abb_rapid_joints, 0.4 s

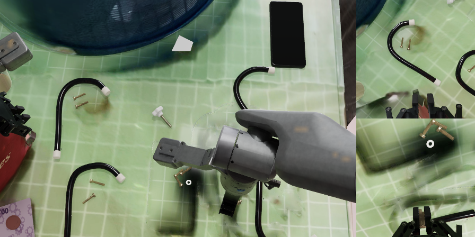R joints 106 18 -128 -96 94 55 8, 379 -56 53, 1 0 -100, 96 -27 1, 7. L joints -114 66 128 -87 -63 36 -42, 482 326 153, 31 -36 -88, -76 -66 0, 13. Camera 148 25 965, 39 2 -92, 6 -100 0
T_ROB_R: MoveAbsJ [105.7,18.2,-128.0,-95.6,94.2,54.9,8.5], vmax, fine, tool0;
T_ROB_R: g_MoveTo 7.0;
T_ROB_L: MoveAbsJ [-113.7,66.1,127.7,-87.0,-63.2,35.6,-42.0], vmax, fine, tool0;
T_ROB_L: g_MoveTo 12.7;

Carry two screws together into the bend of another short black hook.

T_ROB_R: MoveAbsJ [111.5,31.2,-138.2,-109.2,67.3,44.8,23.2], vmax, fine, tool0;
T_ROB_R: g_MoveTo 0.0;
